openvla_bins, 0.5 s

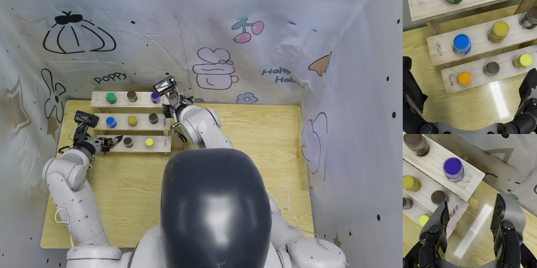R -104 -112 1167, -43 -36 83, 83 -52 20, 56. L -338 -9 1162, 22 -51 83, 96 26 -9, 121. Camera 1288, 0 -36 -93

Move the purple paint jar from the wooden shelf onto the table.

108 121 127 128 127 126 117 128 128 128 128 128 128 255
